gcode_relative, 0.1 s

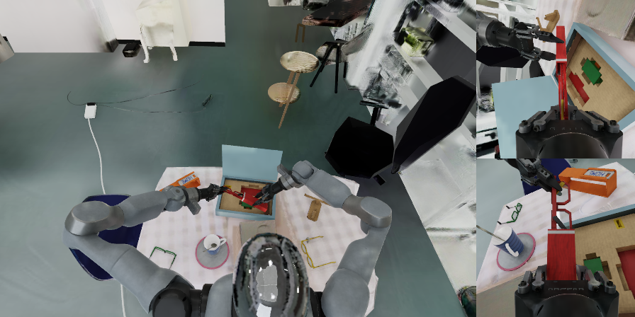R 513 -22 150, -17 72 -67, 93 -11 -35, 48. L 544 121 204, 49 -71 -50, -28 41 -87, 14. Camera -114 61 1258, 63 0 -78, 2 -100 1

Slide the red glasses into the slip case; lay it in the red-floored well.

T1 G91 G1 X0.0 Y0.0 Z0.0 A0.0 B0.0 C0.0 S4.8
T2 G91 G1 X-0.1 Y-2.5 Z-0.3 A0.0 B0.0 C0.0 S0.0
